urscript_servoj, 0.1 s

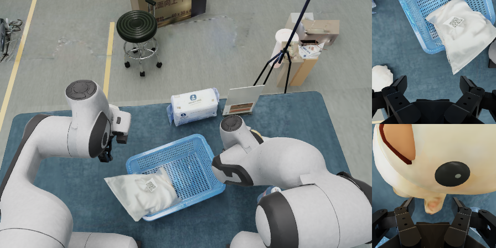R joints -17 -2 27 -157 -24 145 6, 360 -222 81, -8 -27 -96, -33 -90 28, 60. L joints 0 -41 0 -154 1 113 46, 329 254 305, -1 2 -100, -100 2 1, 85. Camera -11 4 1142, 46 1 -89, 4 -100 1
servoj([-0.2922, -0.0397, 0.4633, -2.7362, -0.4237, 2.5319, 0.1023]) # right
rq_move(75) # right
servoj([-0.0029, -0.7108, -0.0065, -2.6810, 0.0184, 1.9650, 0.7964]) # left
rq_move(0) # left

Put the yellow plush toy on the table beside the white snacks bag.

servoj([-0.2820, -0.0670, 0.4704, -2.7356, -0.3855, 2.5076, 0.0784]) # right
rq_move(74) # right
